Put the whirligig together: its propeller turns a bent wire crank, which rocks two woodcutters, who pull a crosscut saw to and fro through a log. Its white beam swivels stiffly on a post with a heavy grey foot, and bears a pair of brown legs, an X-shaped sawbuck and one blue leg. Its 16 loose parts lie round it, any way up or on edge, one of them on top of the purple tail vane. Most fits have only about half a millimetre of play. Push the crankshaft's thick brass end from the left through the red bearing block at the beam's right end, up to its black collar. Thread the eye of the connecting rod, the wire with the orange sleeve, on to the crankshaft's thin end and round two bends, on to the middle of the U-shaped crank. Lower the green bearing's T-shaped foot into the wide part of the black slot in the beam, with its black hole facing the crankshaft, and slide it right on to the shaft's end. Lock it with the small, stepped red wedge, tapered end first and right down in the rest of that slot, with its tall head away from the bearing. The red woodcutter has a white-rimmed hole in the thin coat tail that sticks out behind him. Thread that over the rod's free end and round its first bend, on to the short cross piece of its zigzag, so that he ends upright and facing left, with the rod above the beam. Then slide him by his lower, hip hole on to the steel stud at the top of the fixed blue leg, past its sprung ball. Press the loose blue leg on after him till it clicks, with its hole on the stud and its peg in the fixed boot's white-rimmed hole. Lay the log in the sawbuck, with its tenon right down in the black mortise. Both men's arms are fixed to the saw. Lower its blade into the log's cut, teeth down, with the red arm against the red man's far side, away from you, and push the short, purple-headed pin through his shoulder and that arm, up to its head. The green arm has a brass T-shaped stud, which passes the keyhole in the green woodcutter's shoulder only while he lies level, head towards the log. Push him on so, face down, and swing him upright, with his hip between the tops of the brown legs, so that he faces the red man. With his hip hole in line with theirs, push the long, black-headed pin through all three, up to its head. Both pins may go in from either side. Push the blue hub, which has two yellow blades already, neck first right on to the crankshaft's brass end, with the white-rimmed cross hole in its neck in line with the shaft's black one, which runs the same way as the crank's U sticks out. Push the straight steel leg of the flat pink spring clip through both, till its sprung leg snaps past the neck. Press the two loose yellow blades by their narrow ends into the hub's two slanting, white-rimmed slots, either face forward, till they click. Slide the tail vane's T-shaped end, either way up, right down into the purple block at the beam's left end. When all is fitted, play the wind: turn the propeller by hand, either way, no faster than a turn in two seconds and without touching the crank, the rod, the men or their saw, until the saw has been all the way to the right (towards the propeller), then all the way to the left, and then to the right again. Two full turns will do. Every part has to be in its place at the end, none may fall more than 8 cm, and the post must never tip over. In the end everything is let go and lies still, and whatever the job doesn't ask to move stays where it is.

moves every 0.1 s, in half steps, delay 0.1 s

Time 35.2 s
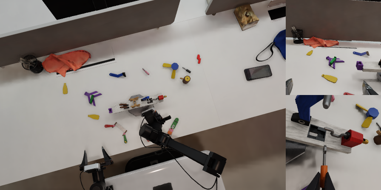C581 R511812278501565576589465529008 L434794229478501598597493522088

R475504522519516520492
R483502530515512513492
R491502539510508507492
R494500542509506505492
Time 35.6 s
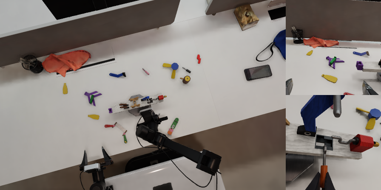C581 R508815281501561579593471522008 L434794229478501598597493522088

R494496529508504502492
R492494514507502504492
R494494507505502504492
R496494507506502502492
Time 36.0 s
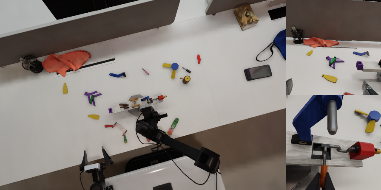C581 R508815284501560580593471521008 L434794229478501598597493522088

R496494505506502502492
R496494505506502502492
R498494506506504502492
R499496504
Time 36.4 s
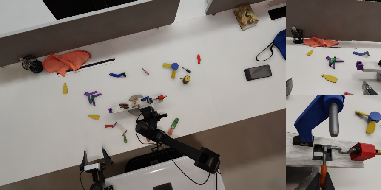C581 R507815285501559580594471520008 L434794229478501598597493522088

hold
hold
hold
hold
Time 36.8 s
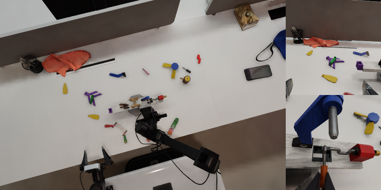C581 R507814285502558581594471519008 L434794229478501598597493522088

R501500502
R503500503501500502492
R505500504
R507498504501500502492
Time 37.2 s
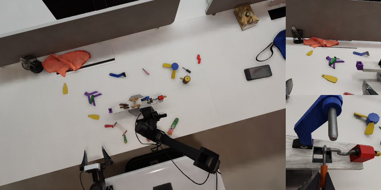C581 R507815285501558581594472518008 L434794229478501598597493522088

R505496504
R504496501
R504498499
R504496499
